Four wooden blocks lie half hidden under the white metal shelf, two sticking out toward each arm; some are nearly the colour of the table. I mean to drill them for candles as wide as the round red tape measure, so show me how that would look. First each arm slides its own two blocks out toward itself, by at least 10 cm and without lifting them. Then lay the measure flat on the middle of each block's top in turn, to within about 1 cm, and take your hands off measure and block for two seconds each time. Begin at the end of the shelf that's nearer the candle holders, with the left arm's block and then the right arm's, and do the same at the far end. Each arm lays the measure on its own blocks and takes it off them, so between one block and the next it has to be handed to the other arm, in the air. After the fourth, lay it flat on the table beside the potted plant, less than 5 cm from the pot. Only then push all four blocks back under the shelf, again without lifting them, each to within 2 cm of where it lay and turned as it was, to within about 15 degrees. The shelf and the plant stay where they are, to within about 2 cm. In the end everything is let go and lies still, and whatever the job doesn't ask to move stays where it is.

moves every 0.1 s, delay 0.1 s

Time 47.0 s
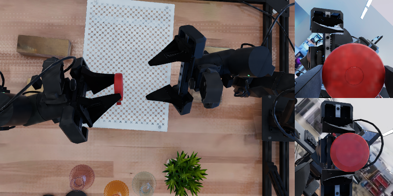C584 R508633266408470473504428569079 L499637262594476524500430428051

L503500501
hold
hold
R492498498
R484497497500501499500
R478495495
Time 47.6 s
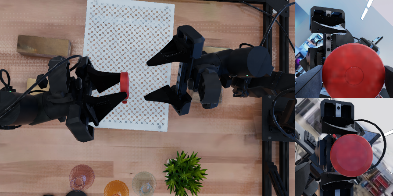C584 R506632266408470473504428569079 L501637263594476524500430428051

R475494494
R480495495500500500491
R486496496500500500491
R493499498500500500462
R497500499500500500467
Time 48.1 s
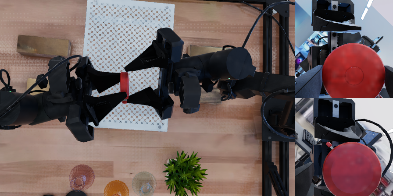C584 R497630264408471474503427569065 L501637263594476524500430428051

R500501500500500499479
R500500500500500500487
R500500500500500500487
R500501500500500500487
L500500500500500500529
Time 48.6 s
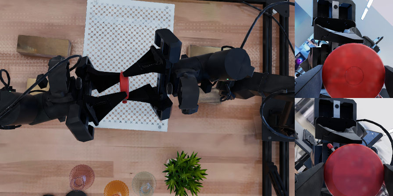C584 R497630263408471474503427569051 L501637263594476524501430429051

L501500500500500501529
L500500499500500500522
hold
R507502502 L492503499
R513505504500501499490 L485507497500500502500
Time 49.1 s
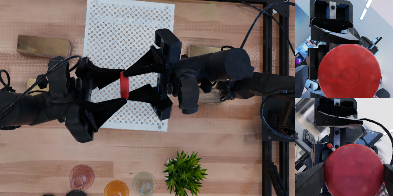C584 R497631264408471474503427569051 L500637262594476524500430429079

R527514510497503493490 L468518495504502507500
R538522515494505488490 L456528494508505511500
R543535521490509478490 L450542498513509519500
R543541522488512472490 L450547501516511524500
R542544523487514468490 L450552503518512527500
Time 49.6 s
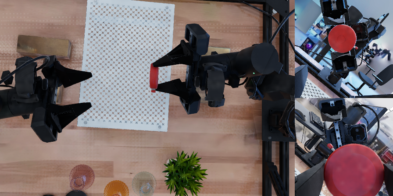C584 R514644272401496488493438578051 L478652262599496511507443418079

R540546523486515468490 L451552502519513528500
R540542523486515468490 L450552503519514528500
R541544522486515468490 L449553503518514528500
R541543522487515468490 L449553504518513527500
R541543522487515468490 L449552504518513527500
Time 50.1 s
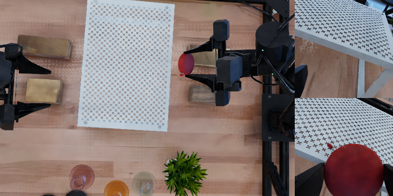C584 R532666284410544507488463592051 L454676265593538495506472404079

R542543523486515468490 L452548504517513526500
R543543523486515468490 L455544504516512524500
R539539520487513471490 L468531503512508517500
R535534518489512474490 L479521502507505511500
R525525512492509481490 L491509502503502505500
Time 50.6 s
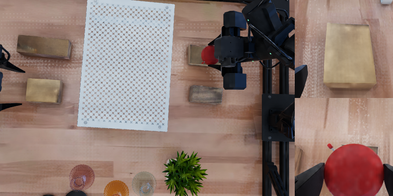C584 R554692296451587507502492600051 L432697268570571494493499400079

R516516509495506487490 L497503500
R507507504498503494490
R502502502
hold
hold
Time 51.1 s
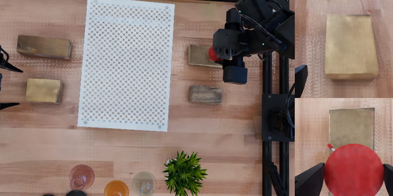C584 R559697298462592506506496600051 L431697268569572494491500400079

R498504500
R495508501
R493513502500500501490
R493516502
R495514501
